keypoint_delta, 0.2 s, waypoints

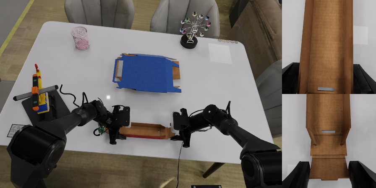R 211 773 276, -46 89 3, 4 -1 100, 46. L -6 792 287, 50 86 1, -5 4 -100, 58. Camera 814, 8 86 51, 100 -9 0

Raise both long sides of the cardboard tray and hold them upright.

R500499502500500544496500453 L503498497511491501507496492
